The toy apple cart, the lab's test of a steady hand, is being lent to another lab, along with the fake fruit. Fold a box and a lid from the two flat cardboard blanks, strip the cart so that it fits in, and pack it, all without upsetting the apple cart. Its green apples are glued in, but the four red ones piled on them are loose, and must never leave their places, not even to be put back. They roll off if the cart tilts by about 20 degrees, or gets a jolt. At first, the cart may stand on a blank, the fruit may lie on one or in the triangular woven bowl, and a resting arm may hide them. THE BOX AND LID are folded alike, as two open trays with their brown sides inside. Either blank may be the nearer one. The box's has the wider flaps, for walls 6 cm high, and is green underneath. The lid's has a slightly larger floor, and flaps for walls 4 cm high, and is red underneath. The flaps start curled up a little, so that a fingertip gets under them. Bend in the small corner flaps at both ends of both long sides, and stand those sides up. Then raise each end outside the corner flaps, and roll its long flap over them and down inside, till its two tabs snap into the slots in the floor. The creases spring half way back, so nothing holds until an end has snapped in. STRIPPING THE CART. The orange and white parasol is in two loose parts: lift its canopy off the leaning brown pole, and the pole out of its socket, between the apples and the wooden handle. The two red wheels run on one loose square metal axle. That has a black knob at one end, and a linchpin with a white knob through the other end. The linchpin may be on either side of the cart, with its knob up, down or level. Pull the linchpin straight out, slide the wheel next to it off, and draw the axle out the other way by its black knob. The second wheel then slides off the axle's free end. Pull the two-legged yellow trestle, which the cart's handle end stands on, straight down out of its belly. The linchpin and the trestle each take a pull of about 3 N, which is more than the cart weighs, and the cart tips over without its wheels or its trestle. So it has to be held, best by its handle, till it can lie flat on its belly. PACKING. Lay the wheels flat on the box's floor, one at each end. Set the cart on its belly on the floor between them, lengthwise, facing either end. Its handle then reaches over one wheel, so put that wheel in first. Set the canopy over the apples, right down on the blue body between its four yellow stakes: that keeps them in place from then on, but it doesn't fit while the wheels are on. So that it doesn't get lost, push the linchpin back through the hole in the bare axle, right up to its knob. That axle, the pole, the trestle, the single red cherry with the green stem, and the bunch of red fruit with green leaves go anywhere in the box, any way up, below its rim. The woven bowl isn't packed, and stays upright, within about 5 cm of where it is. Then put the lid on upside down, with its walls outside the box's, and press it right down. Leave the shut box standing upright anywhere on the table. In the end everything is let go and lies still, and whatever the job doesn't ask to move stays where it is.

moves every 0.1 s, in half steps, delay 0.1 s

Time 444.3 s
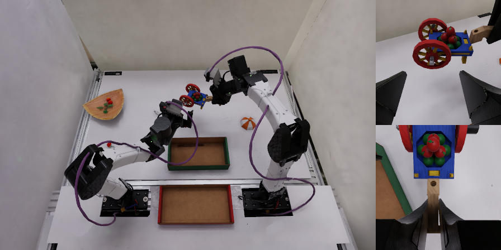C559 R526688394433570526538502592014 L495687386539500592592502461087

L504478508502500494500
L499494504499500497500
L494508501498500503500
L494508501
L494508501
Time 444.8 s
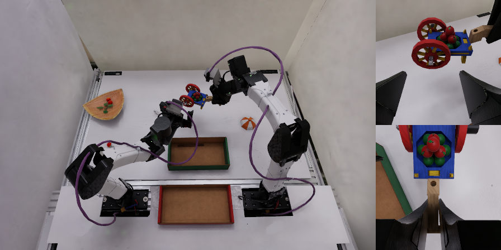C559 R526688394433570526538502592014 L495687386539500592592502461087

L494508501
L494508501
L494508501
L497506501
L498506499
L498504499
